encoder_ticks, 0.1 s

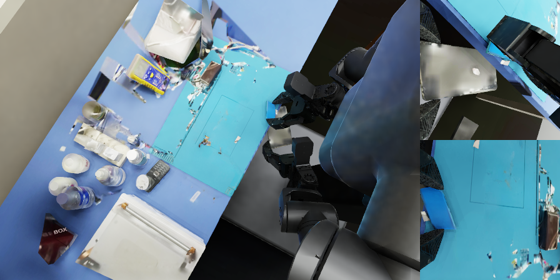R joints 15 -42 72 -103 -49 -7 -51, 103 -108 13, 51 12 -85, 10 -99 -8, 59. L joints 22 20 -58 -71 -7 -3 13, 29 -59 -55, 39 -58 -71, -83 -56 0, 81. Camera 161 205 869, 8 -16 -98, -88 -47 0
2215,1573,2862,872,1489,1968,1468,59,2298,2270,1384,1236,1974,2013,2193,81

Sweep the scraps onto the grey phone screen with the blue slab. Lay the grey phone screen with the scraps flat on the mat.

2231,1564,2869,875,1501,1948,1471,18,2298,2270,1384,1236,1974,2013,2193,40
